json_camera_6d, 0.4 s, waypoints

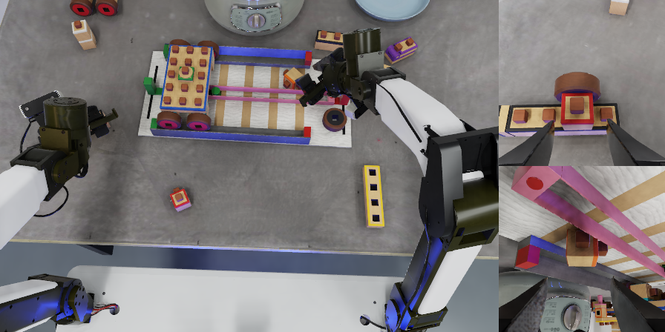R 125 -197 846, -47 -24 85, -74 64 -23, 50. L -345 -87 793, -32 -37 87, 89 -44 14, 40. Camera 795, -1 -35 -94
{"right": {"position": [0.125, -0.197, 0.846], "rotation": [0.491, 0.732, 0.472, -0.735, 0.639, -0.227], "gripper": 0.050}, "left": {"position": [-0.345, -0.087, 0.793], "rotation": [-0.330, -0.822, -0.464, 0.889, -0.435, 0.140], "gripper": 0.040}}

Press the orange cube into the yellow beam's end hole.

{"right": {"position": [0.124, -0.196, 0.846], "rotation": [0.490, 0.732, 0.473, -0.733, 0.640, -0.230], "gripper": 0.050}, "left": {"position": [-0.343, -0.077, 0.786], "rotation": [-0.328, -0.833, -0.446, 0.886, -0.435, 0.162], "gripper": 0.040}}
